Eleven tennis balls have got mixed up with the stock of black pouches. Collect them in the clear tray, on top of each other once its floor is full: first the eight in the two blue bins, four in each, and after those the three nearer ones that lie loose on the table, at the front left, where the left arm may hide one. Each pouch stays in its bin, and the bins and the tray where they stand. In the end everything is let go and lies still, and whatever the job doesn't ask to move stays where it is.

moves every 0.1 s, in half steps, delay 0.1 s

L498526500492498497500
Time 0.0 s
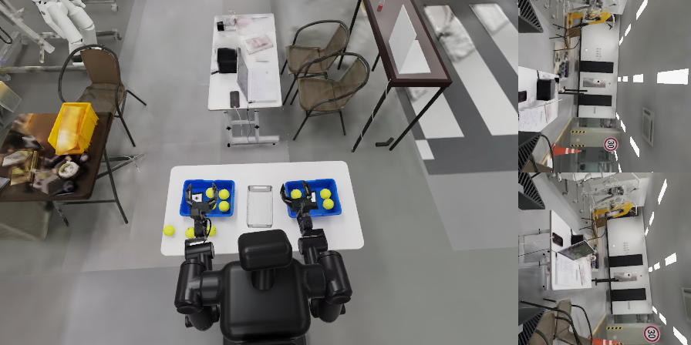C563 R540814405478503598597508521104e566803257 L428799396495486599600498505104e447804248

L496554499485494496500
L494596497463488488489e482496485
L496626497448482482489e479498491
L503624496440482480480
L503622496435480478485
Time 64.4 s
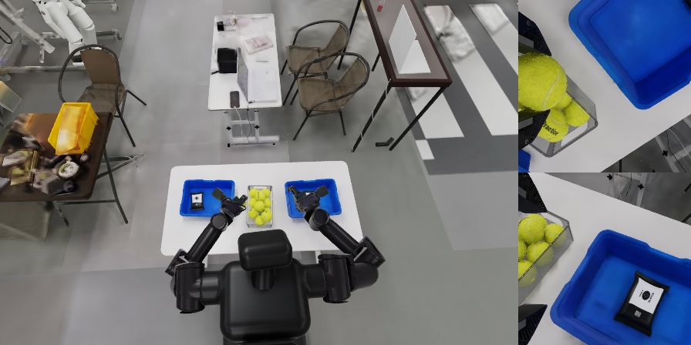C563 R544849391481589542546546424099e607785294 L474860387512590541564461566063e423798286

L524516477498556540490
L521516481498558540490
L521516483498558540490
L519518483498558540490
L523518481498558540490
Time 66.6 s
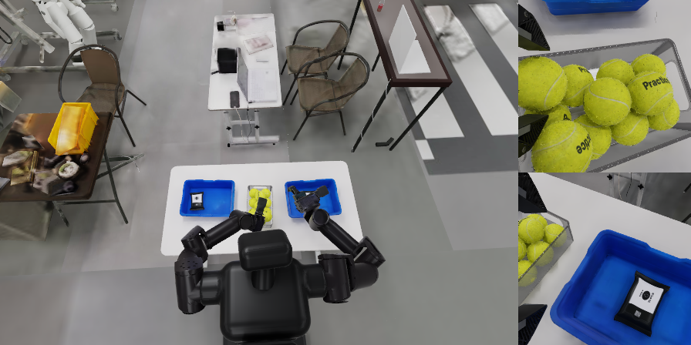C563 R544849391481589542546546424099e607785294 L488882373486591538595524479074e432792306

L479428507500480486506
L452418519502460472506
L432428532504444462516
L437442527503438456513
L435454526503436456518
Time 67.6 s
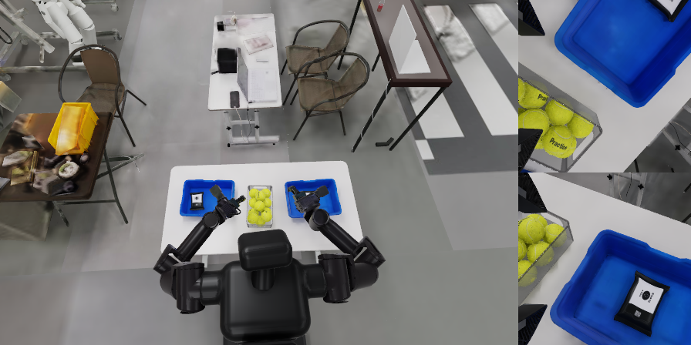C563 R544849391481589542546546424099e607785294 L464855383510591540573466560100e412794286

L441466525502458472500
L450472520501470482500
L474484512502486490500
L491494505
hold
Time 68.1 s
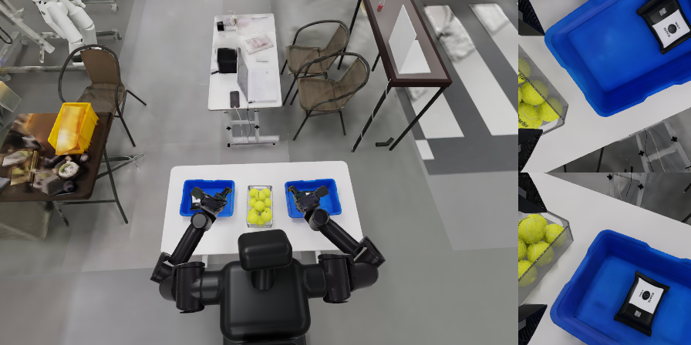C563 R544849391481589542546546424099e607785294 L453849388515588545546454576100e410795280

hold
hold
hold
hold
hold
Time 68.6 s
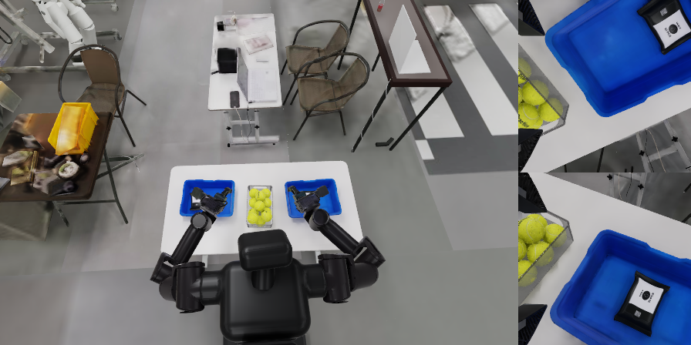C563 R544849391481589542546546424099e607785294 L453849388515588545546454576100e410795279

hold
hold
hold
hold
hold
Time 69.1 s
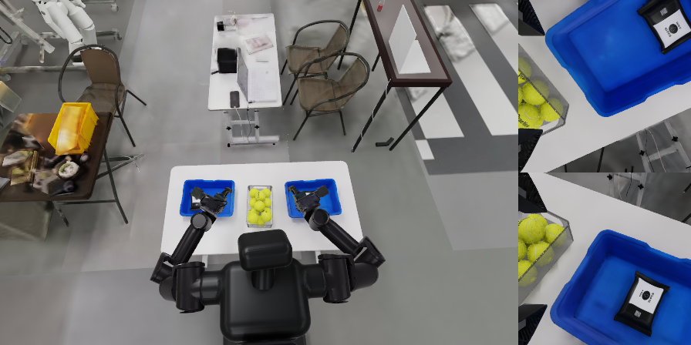C563 R544849391481589542546546424099e607785294 L453849388515588545546454576100e410795279

hold
hold
hold
hold
hold
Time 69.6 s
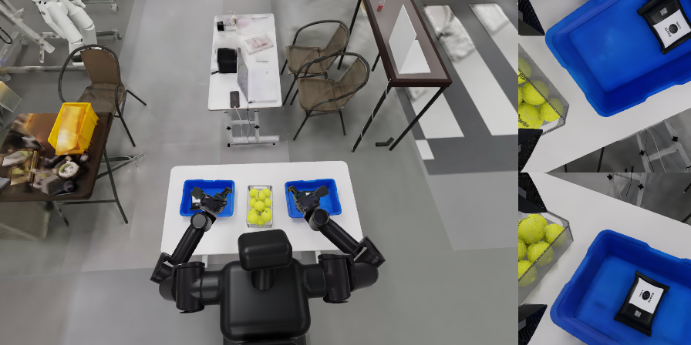C563 R544849391481589542546546424099e607785294 L453849388515588545546454576100e410795279

done
